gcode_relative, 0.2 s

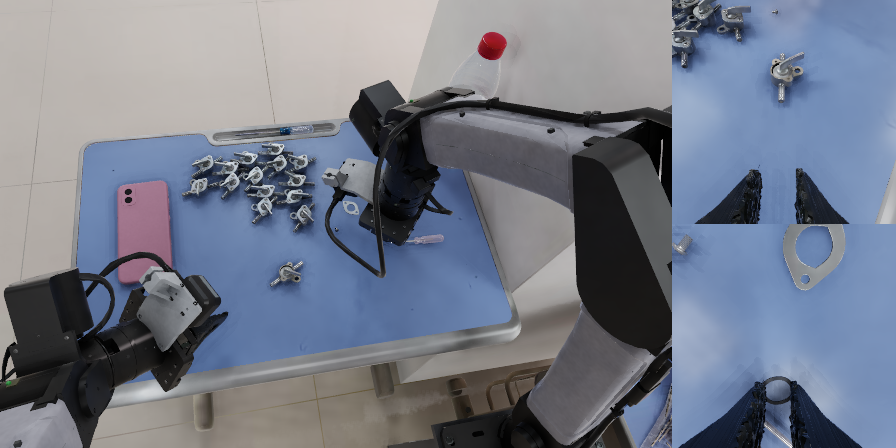R 306 -126 13, -1 -2 -100, 77 -64 0, 15. L 209 125 54, 41 -72 -56, -86 -50 1, 20. Camera 32 56 634, 43 -16 -89, -18 -98 9

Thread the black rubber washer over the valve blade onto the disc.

T1 G91 G1 X-0.7 Y4.0 Z24.3 A1.8 B-1.1 C0.4 S12.1
